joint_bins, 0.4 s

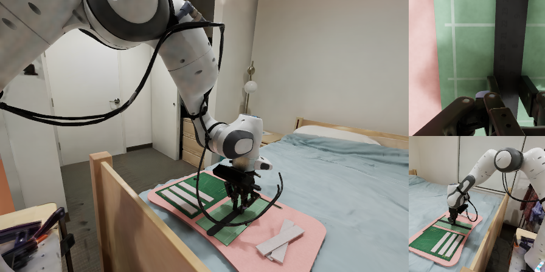R joints -10 44 3 -102 -4 145 -10, 645 -86 40, 0 0 -100, -11 99 0, 26. Camera 156 -421 458, 64 72 -26, 76 -65 7

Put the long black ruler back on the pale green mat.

127 121 129 125 128 125 128 160
